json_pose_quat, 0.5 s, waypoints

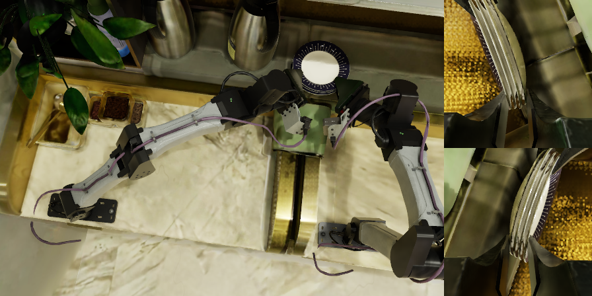R 380 -285 204, 53 72 -45, 31 33 89, 21. L 393 -176 204, 51 -73 -46, -23 40 -89, 21. Camera -42 -21 1087, 24 3 -97, 11 -99 0
{"right": {"position": [0.380, -0.285, 0.204], "rotation": [0.151, 0.289, 0.800, 0.503], "gripper": 0.021}, "left": {"position": [0.393, -0.176, 0.204], "rotation": [0.164, -0.242, 0.820, -0.493], "gripper": 0.021}}

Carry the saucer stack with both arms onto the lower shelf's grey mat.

{"right": {"position": [0.391, -0.290, 0.199], "rotation": [0.173, 0.294, 0.802, 0.490], "gripper": 0.056}, "left": {"position": [0.396, -0.196, 0.194], "rotation": [0.140, -0.215, 0.812, -0.524], "gripper": 0.056}}
